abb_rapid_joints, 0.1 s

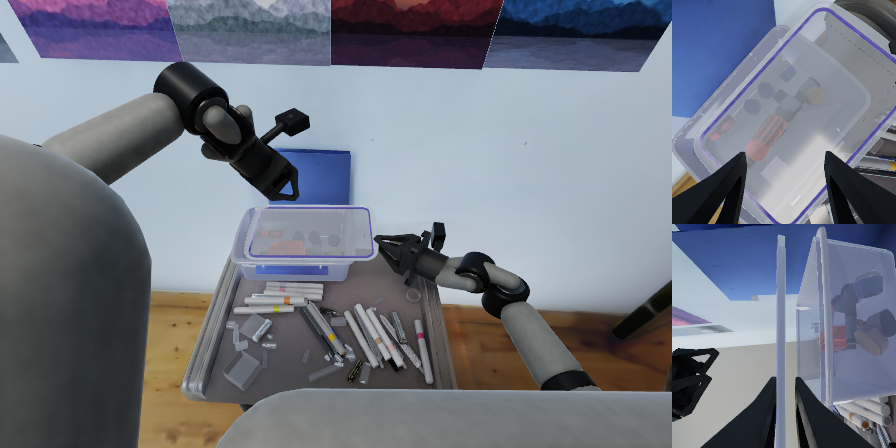R joints 10 22 -7 -101 103 47 -3, 516 -32 123, 57 82 -6, -9 -1 -100, 11. L joints -38 54 -31 -117 45 66 -23, 540 152 241, 33 -38 -86, -74 -67 1, 50. Torso joints 351. Base. Camera 63 60 629, 71 0 -71, 1 -100 1
T_ROB_R: MoveAbsJ [9.9,21.5,-6.8,-101.1,103.3,47.2,-2.9], vmax, fine, tool0;
T_ROB_R: g_MoveTo 11.4;
T_ROB_L: MoveAbsJ [-38.4,53.7,-31.4,-117.3,44.9,65.8,-22.9], vmax, fine, tool0;
T_ROB_L: g_MoveTo 50.3;
Set_torso [351.2];
Set_base [0.0,0.0,0.0];

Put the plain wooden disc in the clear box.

T_ROB_R: MoveAbsJ [9.1,20.7,-7.3,-100.0,102.7,47.0,-2.9], vmax, fine, tool0;
T_ROB_R: g_MoveTo 0.0;
T_ROB_L: MoveAbsJ [-38.4,53.8,-31.5,-117.3,44.9,65.9,-22.9], vmax, fine, tool0;
T_ROB_L: g_MoveTo 51.1;
